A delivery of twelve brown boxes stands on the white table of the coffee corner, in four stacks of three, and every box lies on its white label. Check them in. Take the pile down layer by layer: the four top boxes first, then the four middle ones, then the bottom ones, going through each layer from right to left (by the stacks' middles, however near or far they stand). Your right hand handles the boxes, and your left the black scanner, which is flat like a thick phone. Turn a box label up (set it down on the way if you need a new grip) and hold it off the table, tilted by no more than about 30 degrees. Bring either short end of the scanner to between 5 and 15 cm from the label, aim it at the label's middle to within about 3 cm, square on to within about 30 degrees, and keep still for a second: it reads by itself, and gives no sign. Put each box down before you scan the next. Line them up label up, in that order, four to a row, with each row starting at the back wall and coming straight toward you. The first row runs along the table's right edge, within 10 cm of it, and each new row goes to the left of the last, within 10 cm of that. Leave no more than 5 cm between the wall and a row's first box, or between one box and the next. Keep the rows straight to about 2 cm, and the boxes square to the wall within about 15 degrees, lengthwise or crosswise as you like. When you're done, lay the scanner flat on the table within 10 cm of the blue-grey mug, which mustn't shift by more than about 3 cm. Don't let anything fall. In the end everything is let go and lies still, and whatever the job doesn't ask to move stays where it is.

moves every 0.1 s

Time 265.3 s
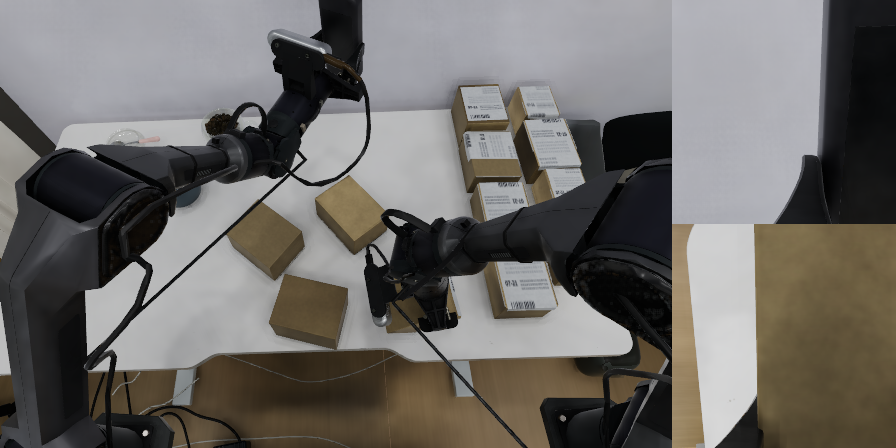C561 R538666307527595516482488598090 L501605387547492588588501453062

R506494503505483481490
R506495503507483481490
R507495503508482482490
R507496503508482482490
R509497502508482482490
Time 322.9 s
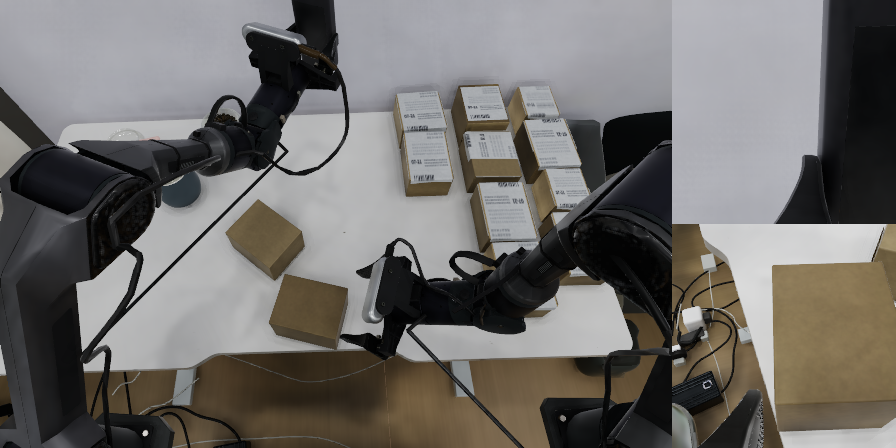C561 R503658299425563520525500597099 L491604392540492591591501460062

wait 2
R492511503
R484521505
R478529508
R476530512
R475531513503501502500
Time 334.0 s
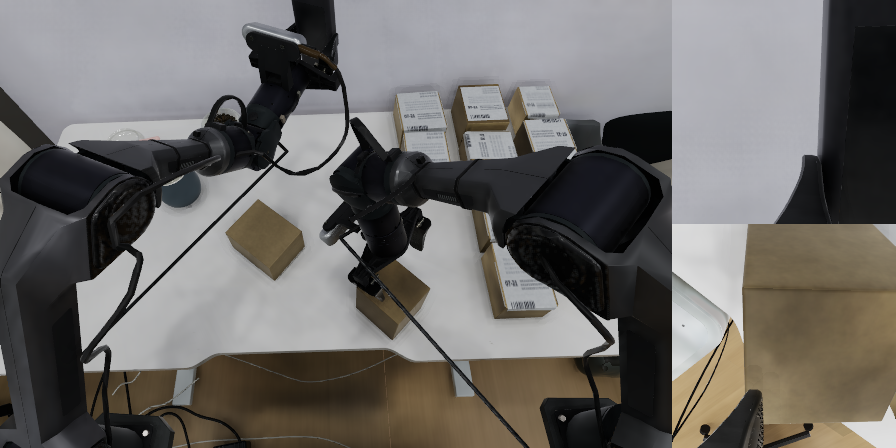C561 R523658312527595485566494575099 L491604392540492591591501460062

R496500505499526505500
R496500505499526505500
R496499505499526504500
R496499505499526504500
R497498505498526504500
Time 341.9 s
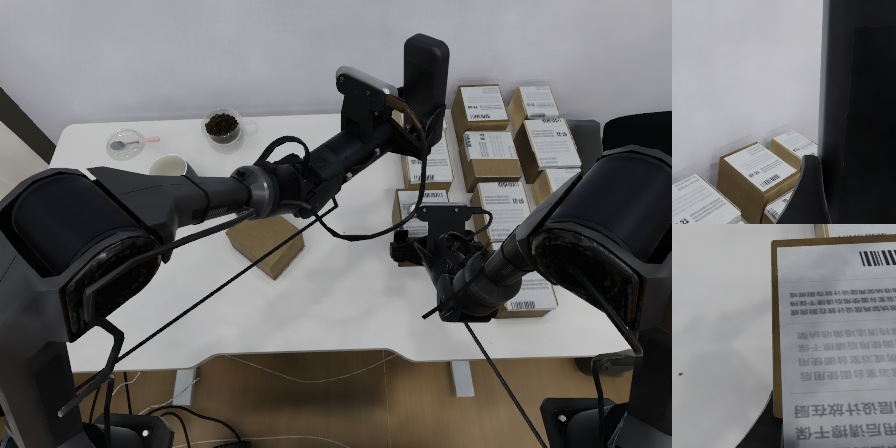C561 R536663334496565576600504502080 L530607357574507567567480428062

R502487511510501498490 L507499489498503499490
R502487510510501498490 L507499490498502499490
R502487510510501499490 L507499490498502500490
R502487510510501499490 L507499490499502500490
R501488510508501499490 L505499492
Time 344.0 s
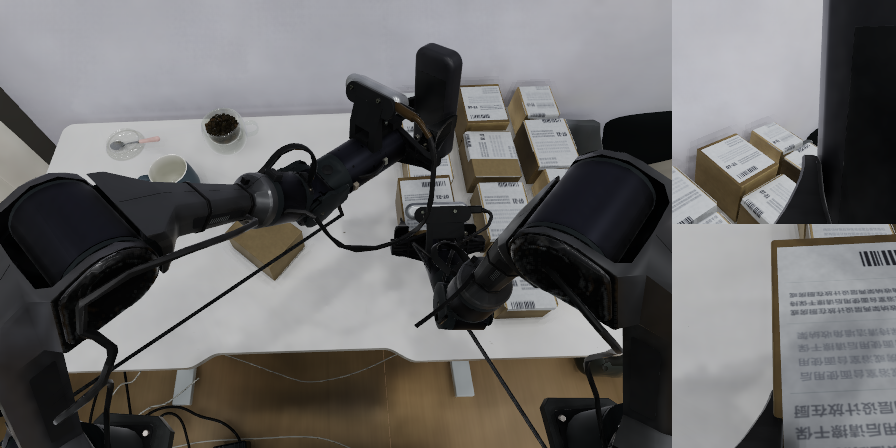C561 R537659337499555584600499502080 L533607352576508564564479427062

hold
hold
hold
hold
hold
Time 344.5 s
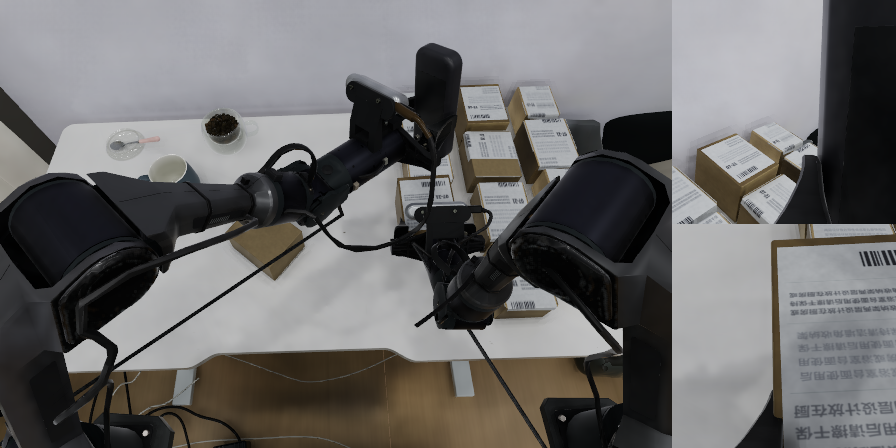C561 R537659337499555584600499502080 L533607352576508564564479427062

hold
hold
hold
hold
hold
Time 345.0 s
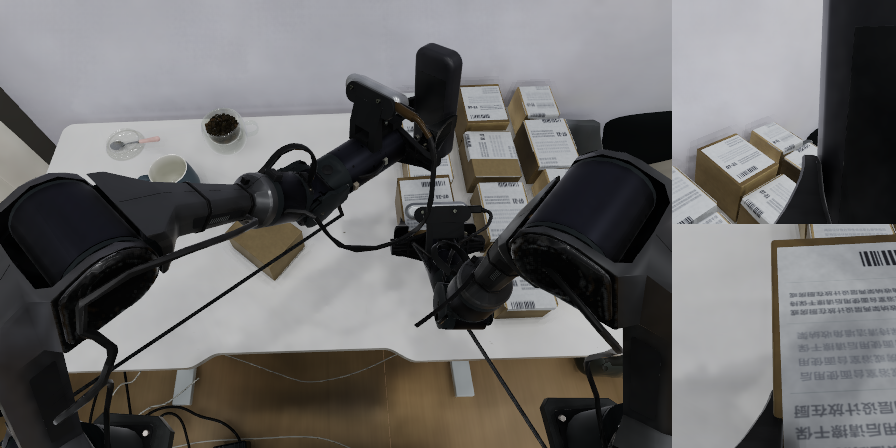C561 R537659337499555584600499502080 L533607352576508564564479427062

R507510506 L492499512501498500490
R514519513 L484498523503495500490
R520526519 L477498531505492500490
R522528521 L473497538506491500490
R519528520 L472499538506490501490
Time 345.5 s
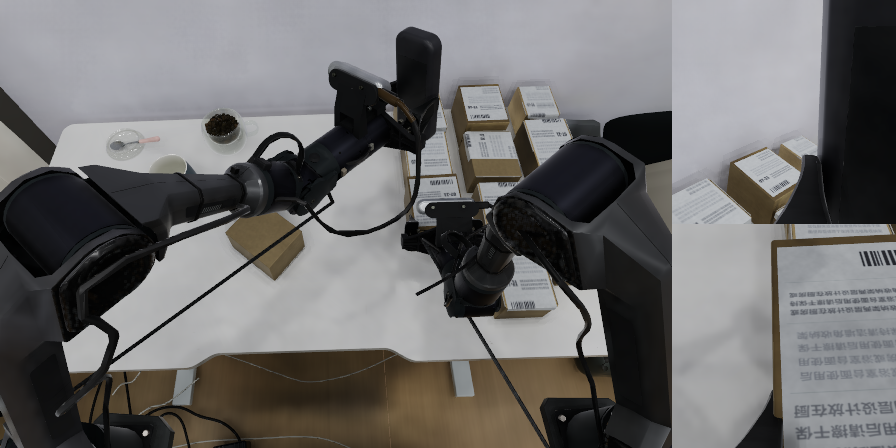C561 R543667344499556583600499502080 L526605360571505570570481431062

R516528518 L472501537506490501490
R509519511 L481502525504493501490
R504516507 L483502522504494501490
R501515505 L484502521503495501490
R500515504 L483501522504494501490
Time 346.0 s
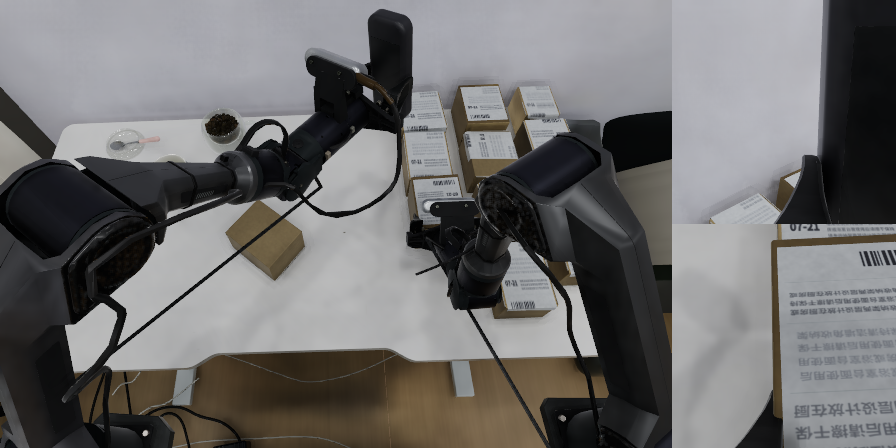C561 R545675348498556583600499502080 L518605369564502577576485437062

R501511502 L487502517503496501490
R501508500 L488502515503496501490
R502506500 L489503514502496501490
R502506500 L490502513502497501490
R502505500 L491502512502497501490
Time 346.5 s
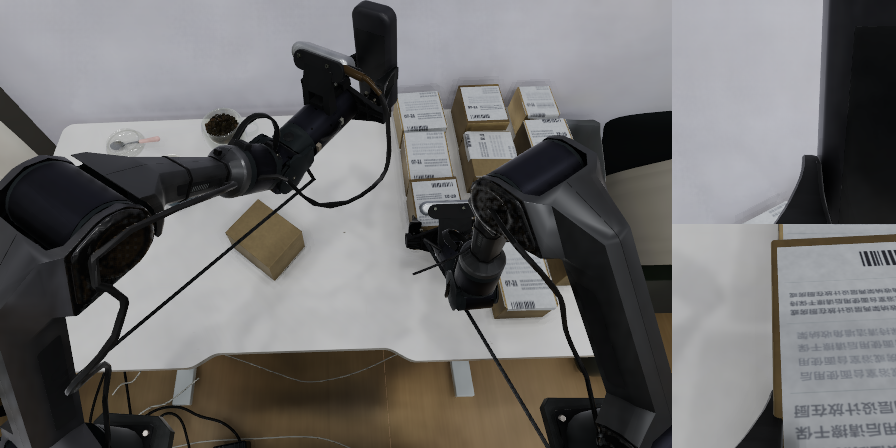C561 R545677349498556583600499503080 L513604374561501580579488440062

R502505500 L491502511502497501490
R502505500 L492503511502497501490
R502505500 L491503511502497501490
R501505499 L492503511
R501504499 L495503509
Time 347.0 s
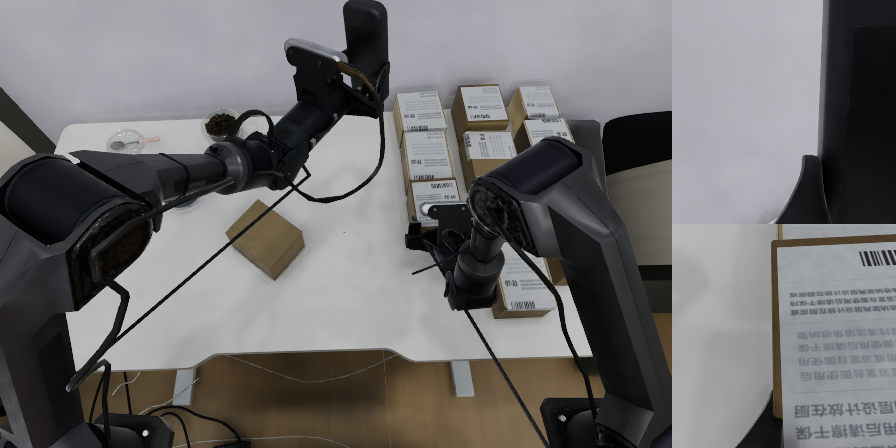C561 R545678349498556583600499503080 L510604376558500581581489442062

R501503499 L497502507
R501503499 L498502505
R502503498 L499503504
R502503498 L499503504
R501502498 L499503504
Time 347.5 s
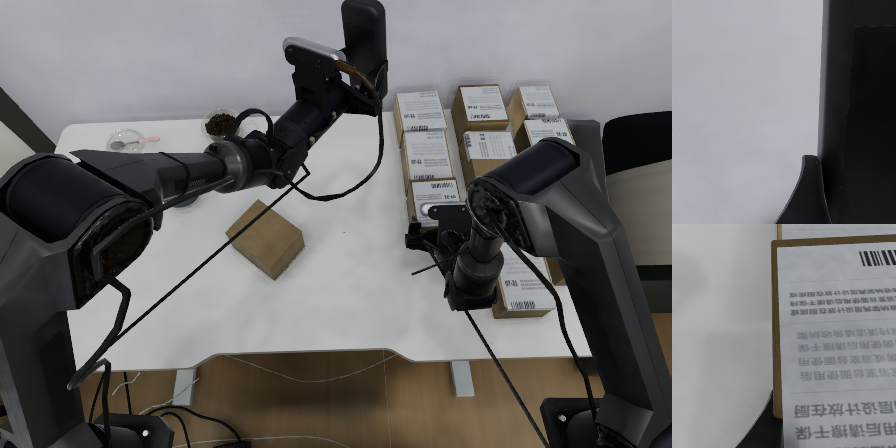C561 R545678349498555584600499502080 L510605377558500582581489443062

R501502498 L499503503
R501502498 L500502502
R501502499
R501502499
R500501499
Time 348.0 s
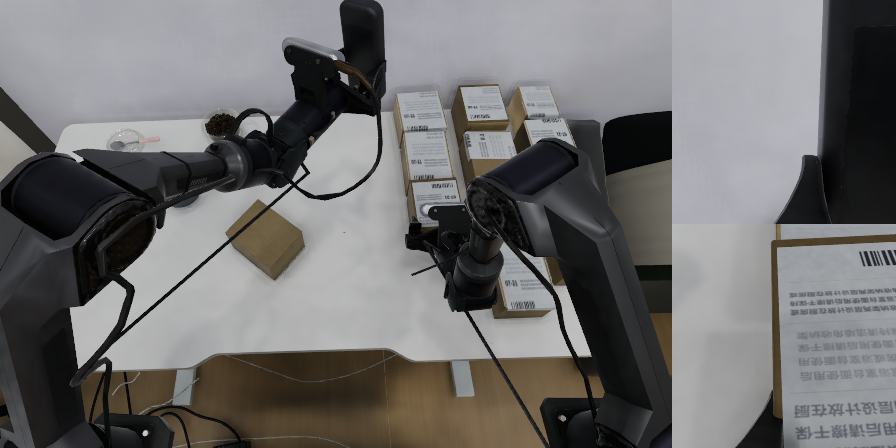C561 R546679349498555584600499502080 L509605378557500582581489443062

hold
hold
R500501499500500500521
R500501499500500500521
R500501499500500500515
hold
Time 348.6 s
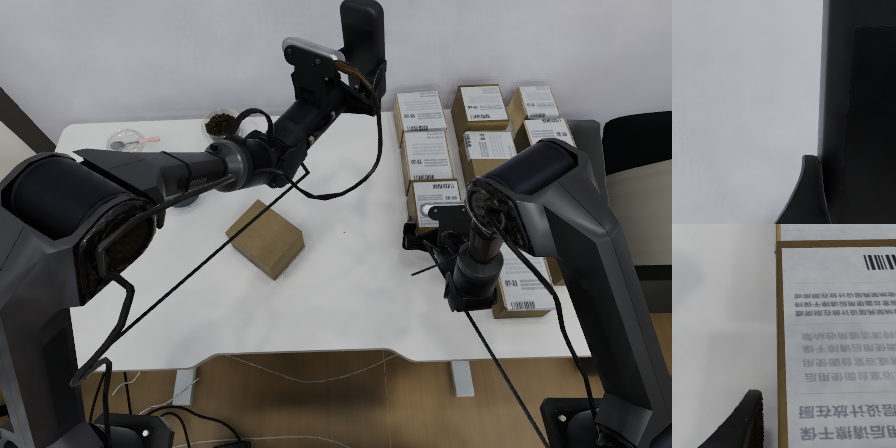C561 R546678349498554584600499502099 L509605378557500582581490443062

hold
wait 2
R501488493 L489499508502497500490
R501475486 L479499517503494501490
R497465481 L470498524504491501490
R494463479499499500500 L464498528504489501490
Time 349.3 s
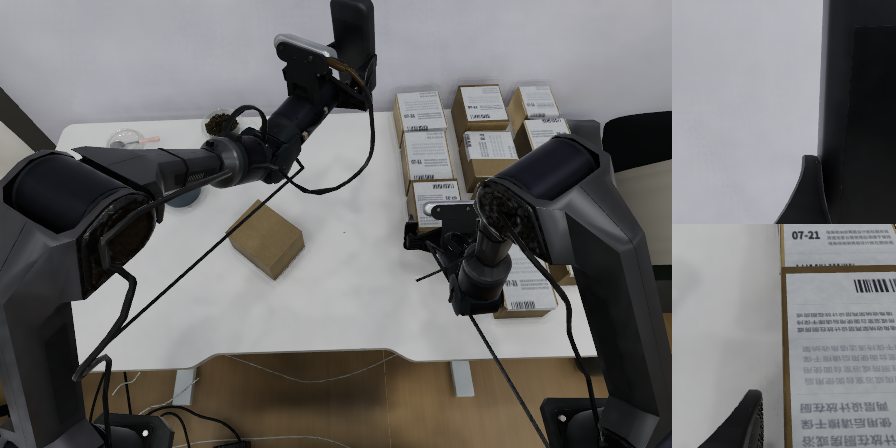C561 R545671346497553584600500503099 L504605382553498585584493447062

R482472481498493499500 L462498527504489501490
R472482483497488498500 L462498525504489501490
R464489484497485497500 L462499524504490501490
R460492484497483497500 L463498523504490501490
R457494483498481498500 L463498522504490502490
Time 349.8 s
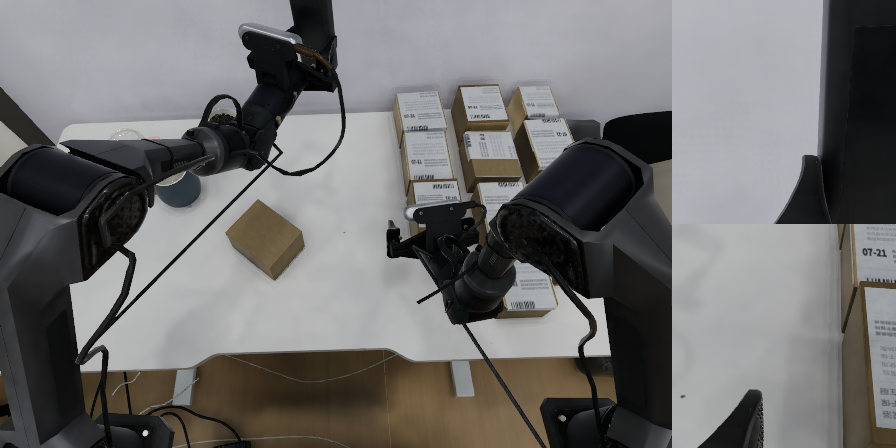C561 R533664340485555582598500518099 L489605392541494591591499459062

R456495484498481498500 L462499521504489502490
R455495484499481499500 L473499514502492501490
R454495486501481500500 L485499507501496500490
R452495489503481501500 L495499502
R451495491503482502500
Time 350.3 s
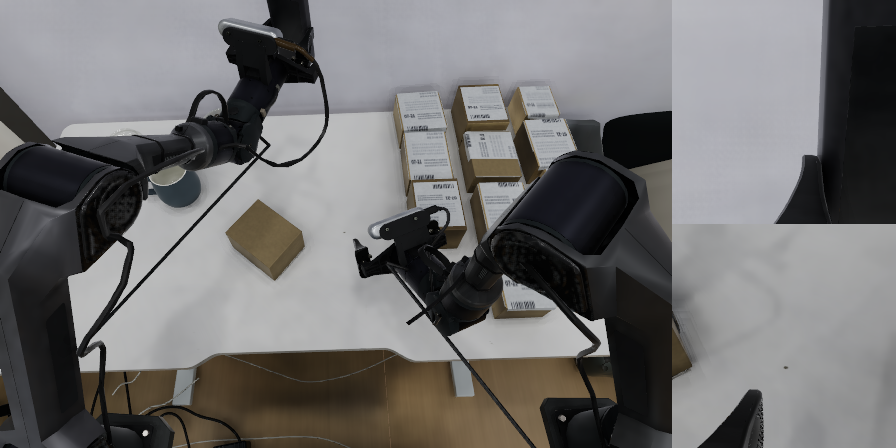C561 R515663333465555576591501541099 L481605396534492594594502466062

R452498491504482501500
R453500490504482501500
R453502490504482501500
R452502491505482502500
R467501494504487501500
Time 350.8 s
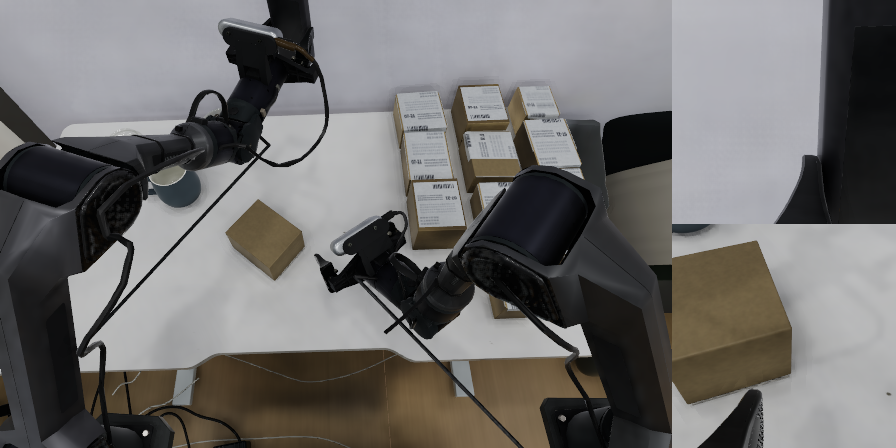C561 R497664330447551568580501560099 L481605396534492594594502466062

R470501495504488502500
R471501496505489502500
R470501496505489502500
R478500496504491502500
R481500497504492502500
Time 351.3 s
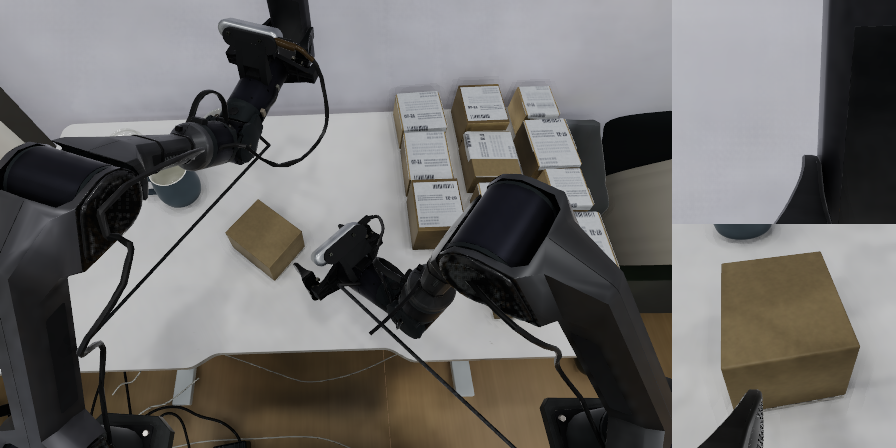C561 R488665328438547563572501570099 L481605396534492594594502466062

R483500498504493502500
R483500499503494502500
R485499499503494502500
R486499498503494502500
R487499498503495502500
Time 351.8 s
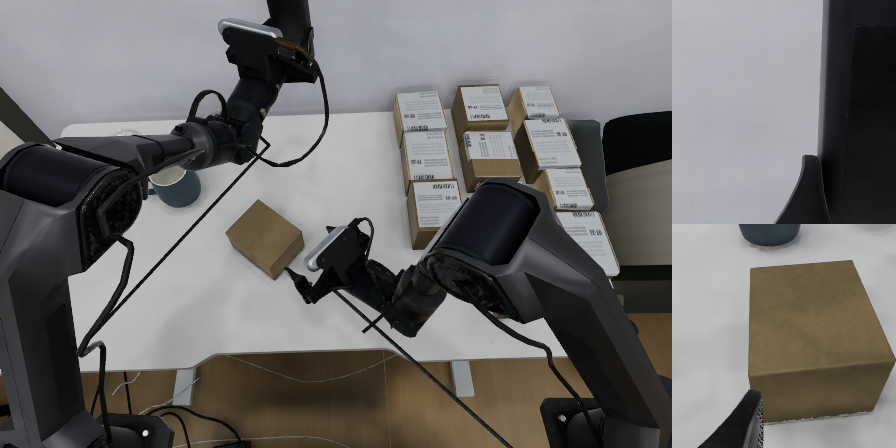C561 R483667327433543560567501575099 L481605396534492594594502466062

R487499499503495502500
R488499499503495501500
R490498499502496501500
R493498499
R495497500
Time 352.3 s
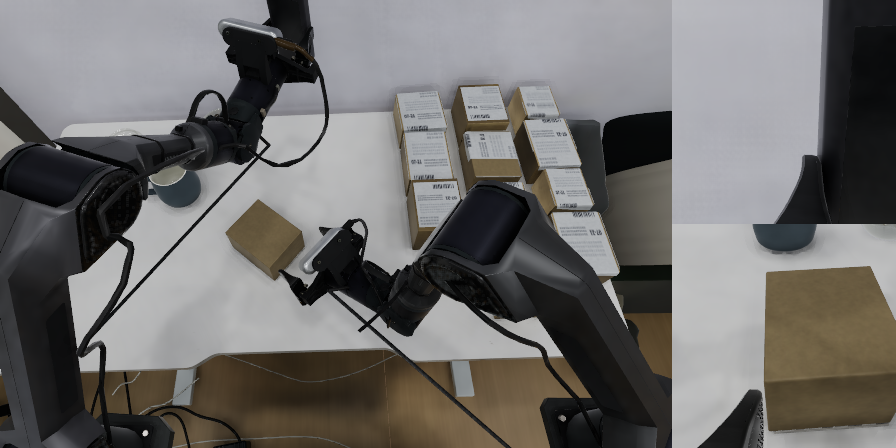C561 R481667327430542558564501577099 L481605396534492594594502466062

R496497500
R496497500
R496497500
R497498500
R498499500
hold
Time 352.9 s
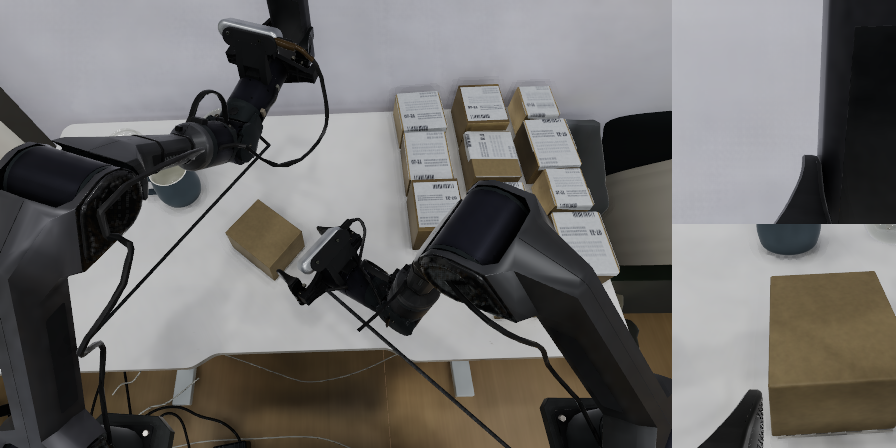C561 R480667327429541558563500578099 L481605396534492594594502466062

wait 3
R493507507
R487514514
R485518516
R487520514
R490519511
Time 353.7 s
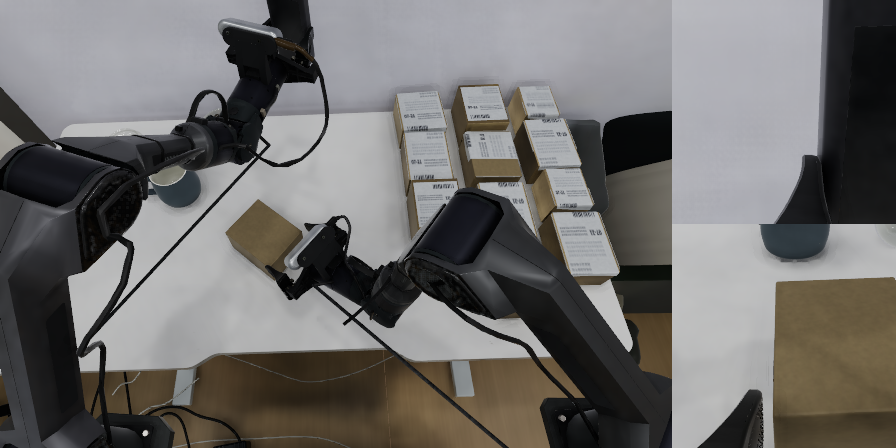C561 R473671331428539557562500578099 L481605396534492594594502466062

R492517511
R493517511
R493516511
R493516511
R493516511
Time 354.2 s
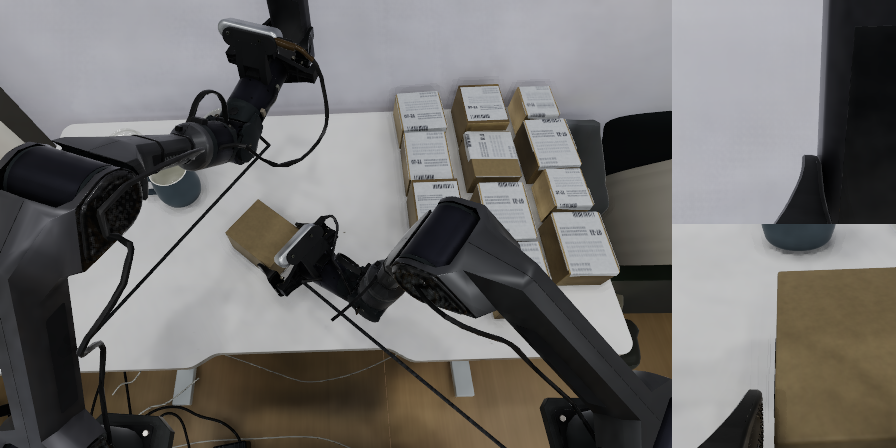C561 R468677334428539557562500579099 L481605396534492594594502466062

R493516512
R493516512
R493516512
R493516512
R497512508
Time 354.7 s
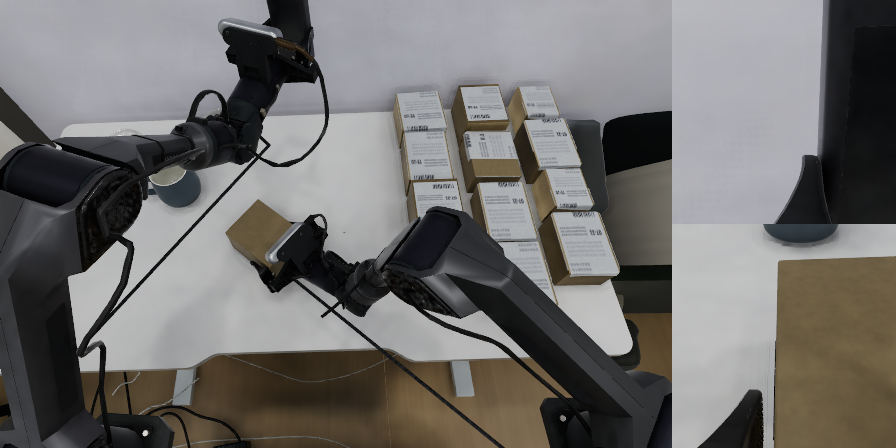C561 R464682338428540557562500579099 L481605396534492594594502466062

R501508505
R504505503499501499465
R504503503499501499465
R504503503499501499477
R504503503499501499478
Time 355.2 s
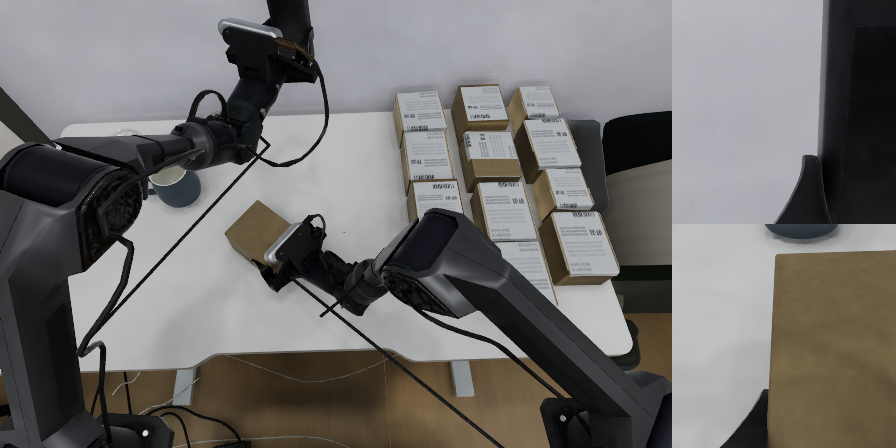C561 R463683338428540557562500579088 L481605396534492594594502466062

R504503503500501499478
R504503502500501499478
R505489500499500498490
R506476499498499496490
R513471493495496489490
R516468488494492485490
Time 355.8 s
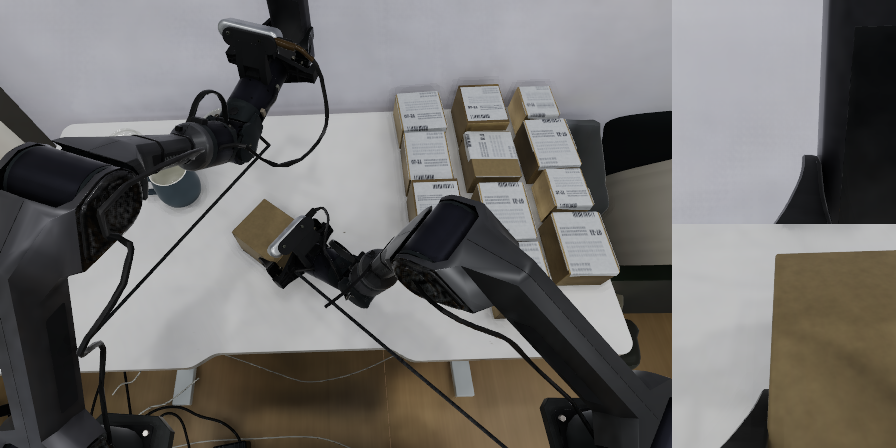C561 R468680338432551553561498579087 L481605396534492594594502466062

R521467485495490482490
R525469484496490481490
R528473483498490480490
R530475482498491480490
R529477482499490479490
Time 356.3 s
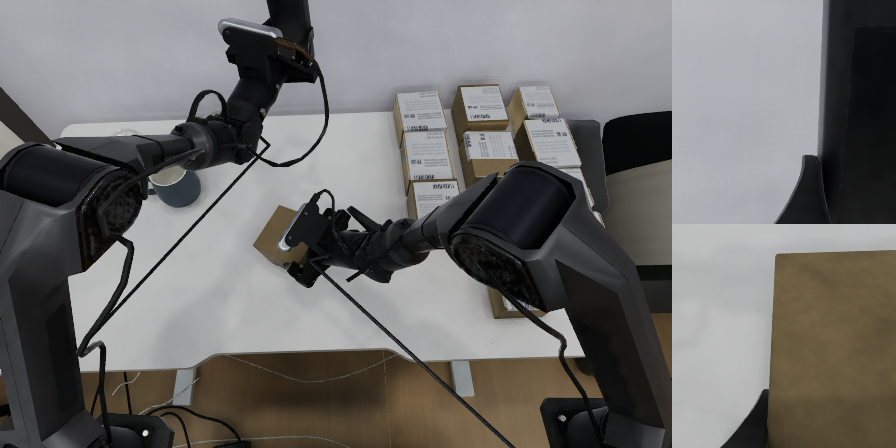C561 R481671332445573541548488587087 L481605396534492594594502466062

R528478482500490479490
R526480484499490479490
R525483485498489480490
R524484485496490480490
R522484485495488481490
